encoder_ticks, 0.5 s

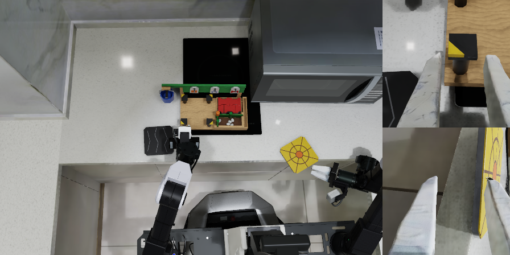R joints -20 138 -21 -35 70 -156, 273 -255 -4, 37 87 -33, 35 20 91, 37. L joints -21 126 -29 -71 16 -10, 430 236 74, 91 -2 -41, -4 -100 -3, 30. Camera 59 219 1336, 28 -1 -96, -3 -100 0
1823,3616,1805,1654,2841,271,37,1814,3486,1723,1243,2228,1939,30

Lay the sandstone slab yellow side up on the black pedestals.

1920,3650,1890,1272,2802,546,38,1814,3486,1723,1243,2228,1939,30
